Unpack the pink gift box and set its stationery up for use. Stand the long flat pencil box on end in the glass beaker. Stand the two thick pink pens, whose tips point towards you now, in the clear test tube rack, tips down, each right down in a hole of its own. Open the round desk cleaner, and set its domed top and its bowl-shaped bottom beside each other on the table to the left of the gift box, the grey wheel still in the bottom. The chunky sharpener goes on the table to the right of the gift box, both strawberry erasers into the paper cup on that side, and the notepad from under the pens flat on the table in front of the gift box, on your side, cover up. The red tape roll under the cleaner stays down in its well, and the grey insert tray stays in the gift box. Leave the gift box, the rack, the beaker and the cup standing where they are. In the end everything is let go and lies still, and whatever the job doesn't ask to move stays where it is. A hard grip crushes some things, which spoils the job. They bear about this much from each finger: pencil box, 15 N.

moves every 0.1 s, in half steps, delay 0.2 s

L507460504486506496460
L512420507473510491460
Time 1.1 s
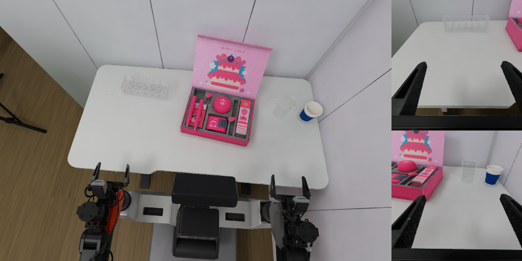C567 R584684283508495600599492492101 L421691297507500600600502493101

L522394525467512492460
L526400539466512494466
L527412556464508495479
L540420566466512499492
L539440567470508499500
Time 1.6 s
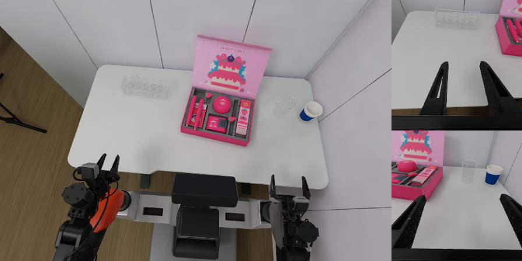C567 R584684283508495600599492492101 L425672302515524596599493486039

L543456560477510500500
L537468555478506501500
L541474557481506500500
L544480559480504502500
L543484558482504503500
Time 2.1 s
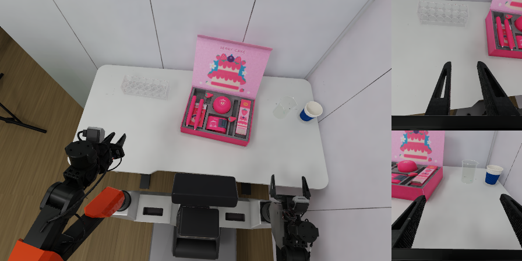C567 R584684283508495600599492492101 L434660317522545587598488482034

L548490556482504503500
L548498556482502503500
L551502556484504504500
L552508554484504504500
L554512550485504505500
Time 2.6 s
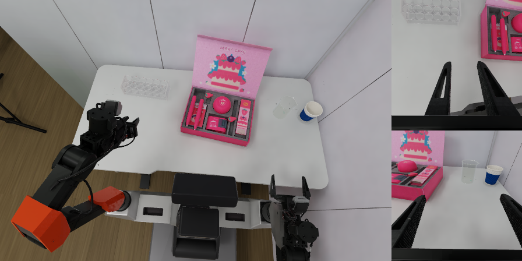C567 R584684283508495600599492492101 L446658330523559577597487481034

L555516549485504505500
L555522544485502505500
L555526544486502508500
L554528541486504508500
L557532538487502506500
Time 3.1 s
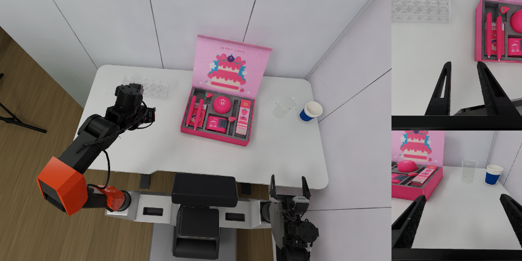C567 R584684283508495600599492492101 L458662342522570568597488480034

L556536535487502506500
L556538531487504506500
L554542530489502507500
L555546525489502507500
L554548523489502507500
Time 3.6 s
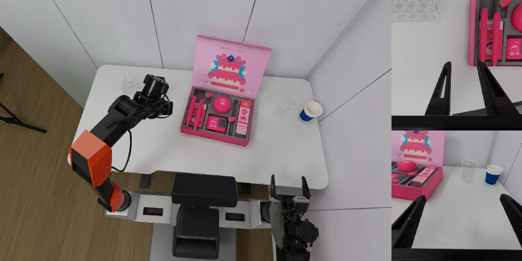C567 R584684283508495600599492492101 L472670350520578559597491479034

L552550522490502508500
L552552519490502508500
L549554515490502508500
L545554510490502508500
L538548506493502508500
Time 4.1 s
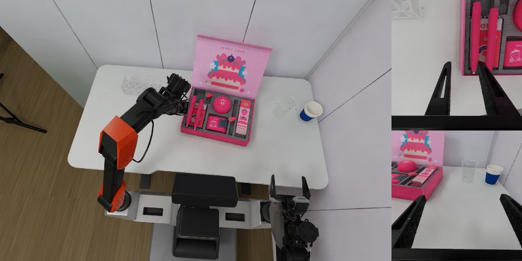C567 R584684283508495600599492492101 L484683355515585551597495478034

L532540505494502506500
L526532504495502504500
L521524503
L513520505
L507516509
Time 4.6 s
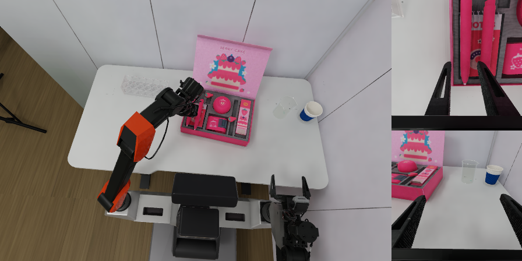C567 R584684283508495600599492492101 L492693356512589545597499477034

L502514508
L499516509
L499516509
L500516507
L498514508
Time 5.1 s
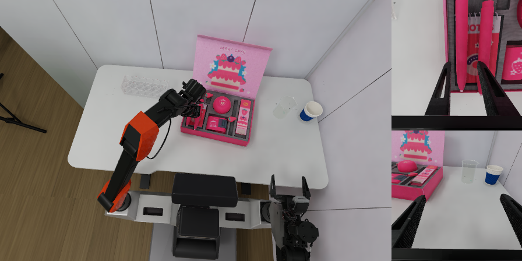C567 R584684283508495600599492492101 L494697358512588545597499476034

L497508505
L495504504
L495500504
L495500504
L496500502
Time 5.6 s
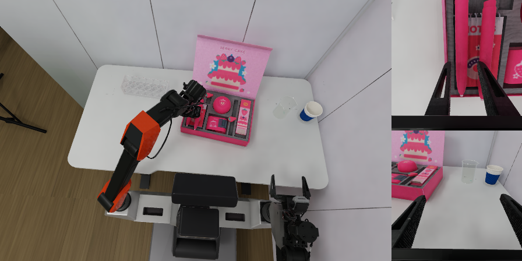C567 R584684283508495600599492492101 L494699358512588545597499476034

L496500502
hold
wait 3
L502510508
L506522517499498502500
L504530521
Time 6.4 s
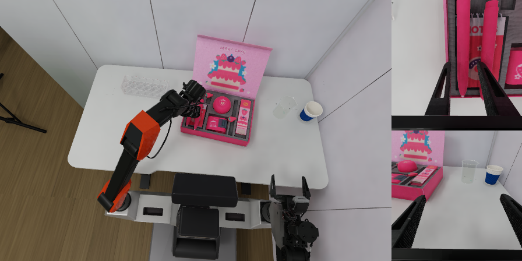C567 R584684283508495600599492492101 L494699359512588545597499476034

L505532519
L503522515
L505514512
L502508508
L501506505
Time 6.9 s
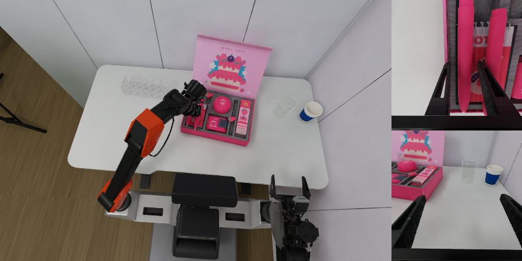C567 R584684283508495600599492492101 L495705363510589545597500477034

L501504503500500500475
L502502501500500500475
L502502501500500500487
L500502500500500500491
L501502498500500500491
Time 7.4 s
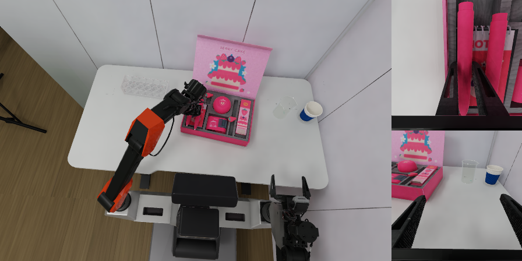C567 R584684283508495600599492492101 L495705364511589545597500478018

L500502500500500500491
L500492500
L500482500
L502464501504500498490
L503450502508500495490
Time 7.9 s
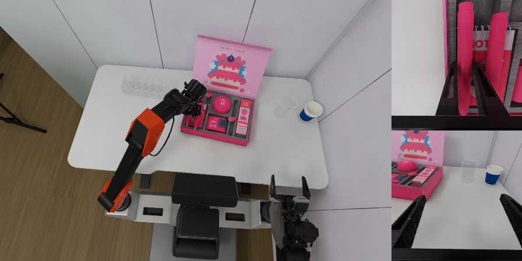C567 R584684283508495600599492492101 L495705363510589545597500478019

L502464501505500496490
L502482501
L500492500
L500494500
L500494500
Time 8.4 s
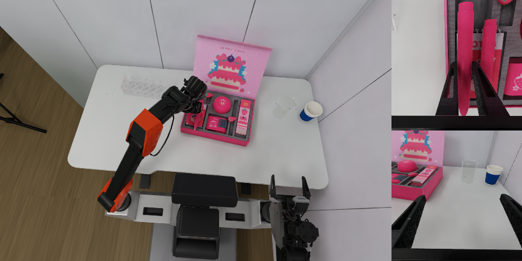C567 R584684283508495600599492492101 L495700364512588547597499477019

L500494500
hold
hold
hold
hold
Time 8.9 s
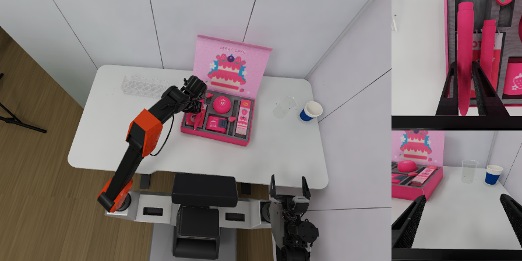C567 R584684283508495600599492492101 L495699364512588547597499477019

L477504480
L453508461
L437506446
L437508449
L439514450
L440518448
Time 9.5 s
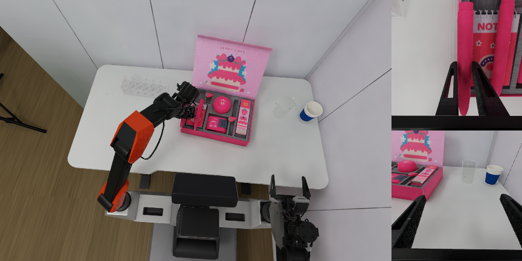C567 R584684283508495600599492492101 L487700357512587548597499478019

L442518449496500502490
L442520449
L441522454
L442526452
L444530453
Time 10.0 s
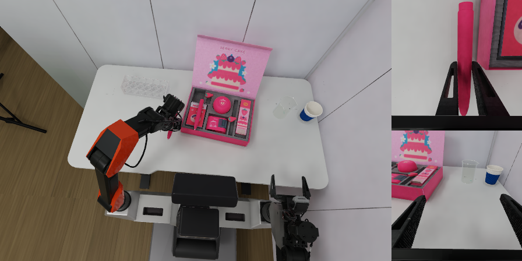C567 R584684283508495600599492492101 L473704346511588546597499477019

L448532455
L453534461
L462534466
L468530472497500501490
L474524478
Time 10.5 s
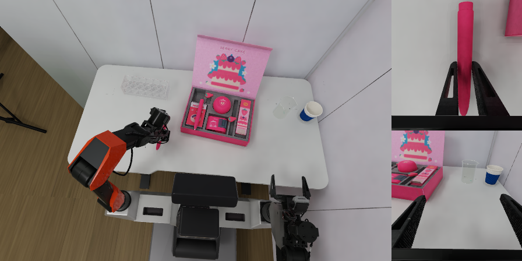C567 R584684283508495600599492492101 L461712336511588546597499478019

L482522487
L489522491
L492520493
L493518491
L494518494
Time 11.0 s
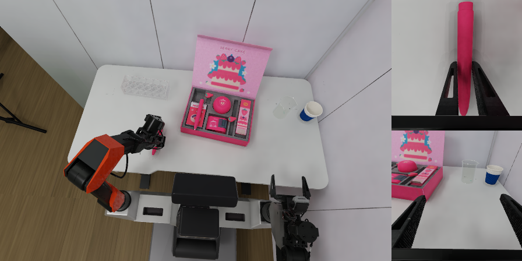C567 R584684283508495600599492492101 L457717332511588546597499478019

L494518494
L494518494
L494514494
L498510496
L499506497
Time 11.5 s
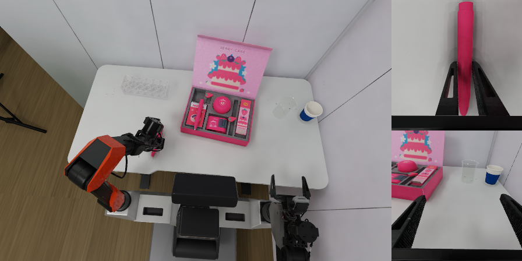C567 R584684283508495600599492492101 L456720331511588546597499478019

L499504497
L499504497
L499504497
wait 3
L500502500499500502514
L500502500499500502514
L500500500499500502510
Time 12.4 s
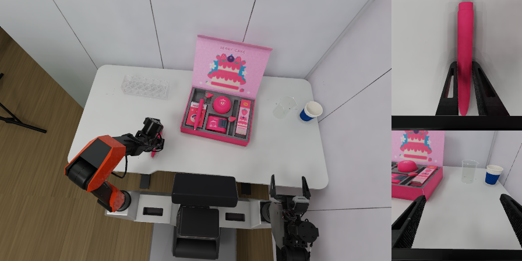C567 R584684283508495600599492492101 L455721331511588546597499478020

hold
hold
hold
hold
L502498508487500502500
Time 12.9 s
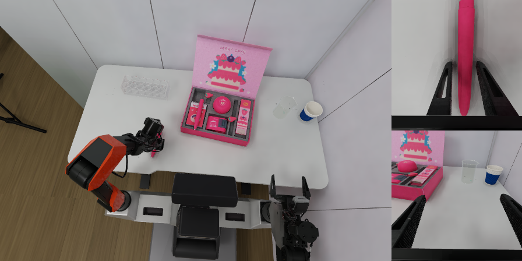C567 R584684283508495600599492492101 L455721331511589545597500478031

L504496516474500505500
L504494528470498508500
L505496531470498508500
L506498529470500508500
L504500528468500507500
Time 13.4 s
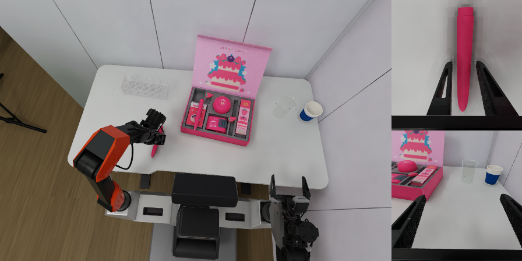C567 R584684283508495600599492492101 L456720333507596529597500477031

L504502528467500508500
L503504530469498509500
L506506529470498508500
L506508529468500507500
L504508521482500503500
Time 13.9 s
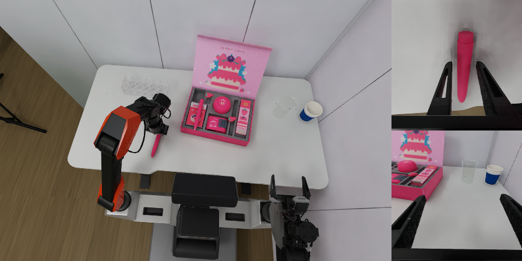C567 R584684283508495600599492492101 L457720338499600500597501477031

L502508513
L497500501500500500477
L500496500500500500477
L498496499500500500489
L499498502500500500491
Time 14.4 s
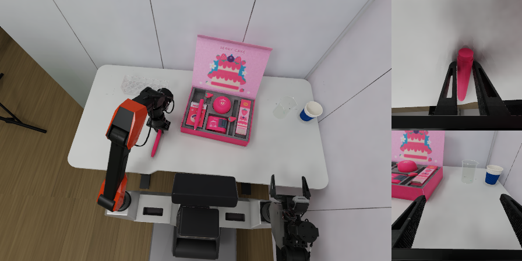C567 R584684283508495600599492492101 L458721341497599489597501477020

L499500502500500500491
L500500500500500500491
L500490500
L500480500
L501464503
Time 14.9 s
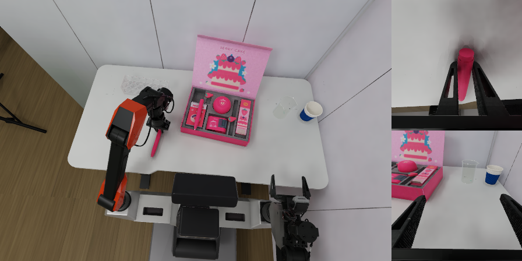C567 R584684283508495600599492492101 L458721341497599489597501477018

L501454503
L501468503
L501488503
hold
hold
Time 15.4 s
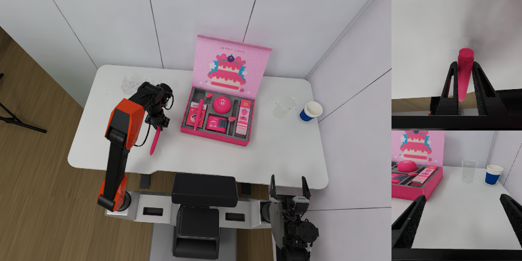C567 R584684283508495600599492492101 L458714341497599489597501477018

hold
L491482520515498497490
L483464541532498493490
L477448547542498492490
L476446544542496492490
L477448542539496493490
L477450542538496495490
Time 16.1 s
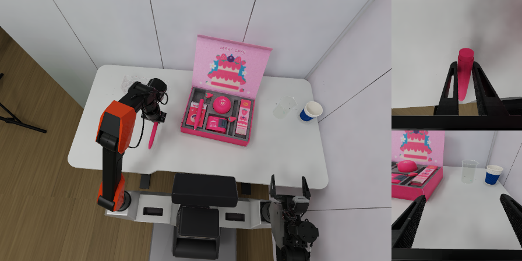C567 R584684283508495600599492492101 L455707349501599511598501478018

L477450542539498493490
L477448542539498493490
L476448541539496493490
L477448542539496493490
L476450541539496493490
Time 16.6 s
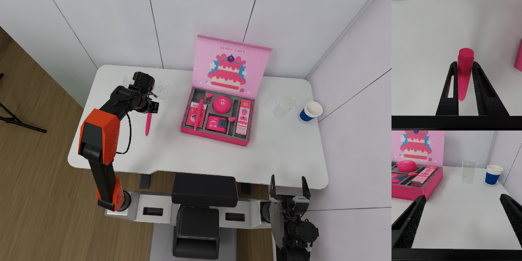C567 R584684283508495600599492492101 L450694361507590544598502480018

L477452542539496493490
L476454544538496495490
L476454544538498495490
L475456546539498493490
L474458548539496493490
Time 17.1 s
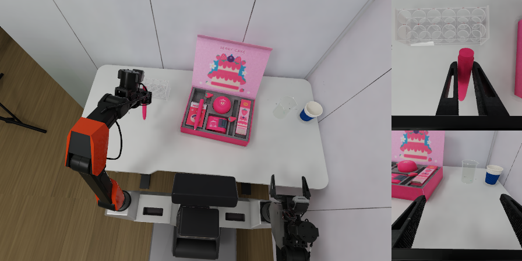C567 R584684283508495600599492492101 L445682373511568572599502483018

L473462549537496492490
L474466552536498494490
L473476549534496494490
L476488544529496494490
L482500538521498496490
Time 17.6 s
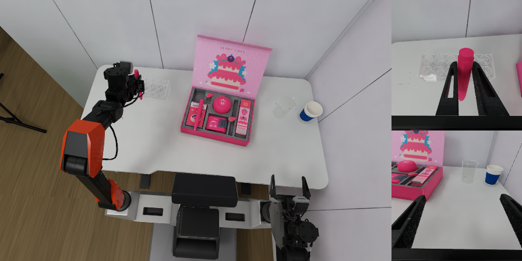C567 R584684283508495600599492492101 L439670386512537592599501486018

L490506522510500499490
L493504517508500498490
L492500518511500497490
L491504520511498497490
L492508518507498500490
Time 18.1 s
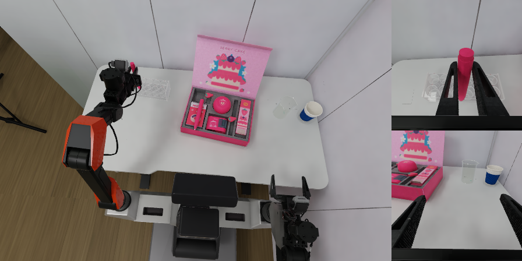C567 R584684283508495600599492492101 L436667393512521597599500487018

L494508515505500499490
L494504515506500497490
L494504515508498498490
L494506515505498499490
L498508508
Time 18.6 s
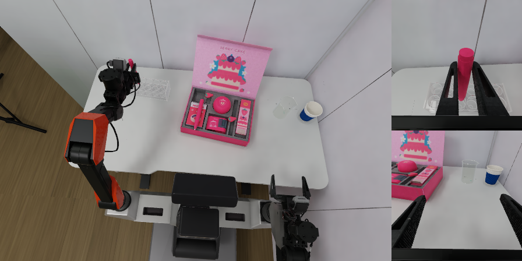C567 R584684283508495600599492492101 L434666397512513598599500488018

L498504503
hold
hold
L501512498
L500524496
L501542494
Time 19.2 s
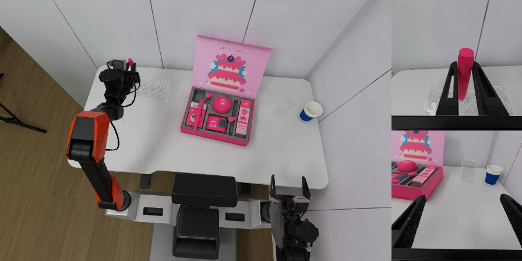C567 R584684283508495600599492492101 L433667398512511599599500488018

L503550495
L502552497
L501552498
L501550498
L503544499
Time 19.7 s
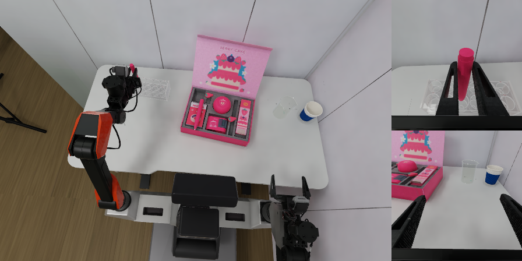C567 R584684283508495600599492492101 L433675398512511599599500488018

L503536499
L503522499
L503520499
L503518499
L503522499
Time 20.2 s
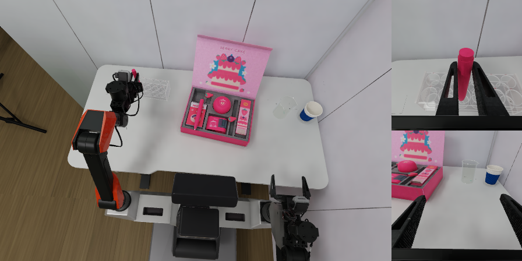C567 R584684283508495600599492492101 L433683398512511599599500488018

L503522499
L503520499
L501520498
L503516499
L503510499
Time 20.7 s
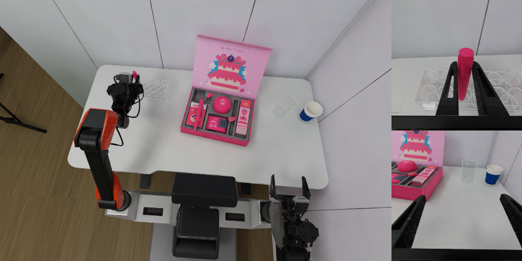C567 R584684283508495600599492492101 L433686398511511599599500489018

L503504499
hold
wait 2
L503502499500502500522
L502502501500502500522
L500502500500500500515
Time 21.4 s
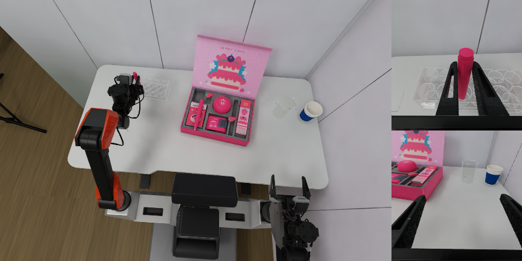C567 R584684283508495600599492492101 L433688397511511599599500489021

hold
hold
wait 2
L498498476
L497496450
L513490435493500500500
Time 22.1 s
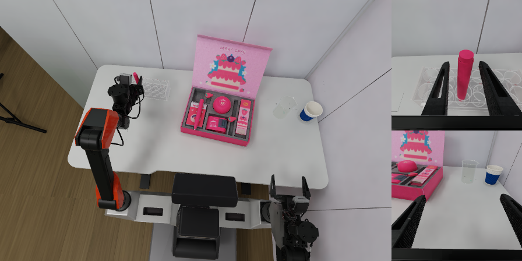C567 R584684283508495600599492492101 L433688397511512599599500489039

L532482438490502501500
L551482444486504504495
L558488448482504503495
L550488462486504501500
L553484469487504502500
